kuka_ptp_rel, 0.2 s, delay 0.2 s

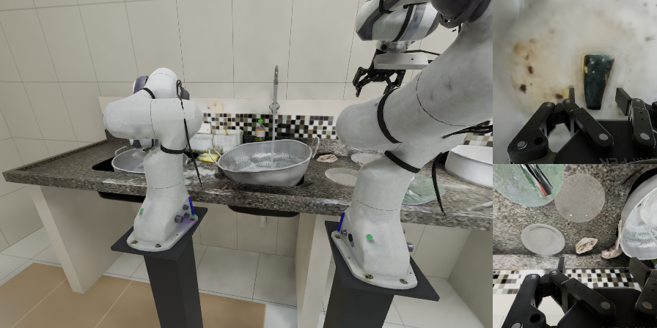R joints -4 -62 -7 -161 -2 125 -8, 345 -358 573, 46 1 -89, 0 100 1, 88. L joints 22 68 20 -77 -22 138 56, 540 738 56, -9 2 -100, 16 99 1, 61. Camera -538 -53 628, 91 17 -37, 18 -98 0

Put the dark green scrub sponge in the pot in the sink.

L: PTP_REL {A1 -2.93, A2 -6.62, A3 1.40, A4 -4.63, A5 1.61, A6 -2.17, A7 -1.50}
L: GRIP(60.0)
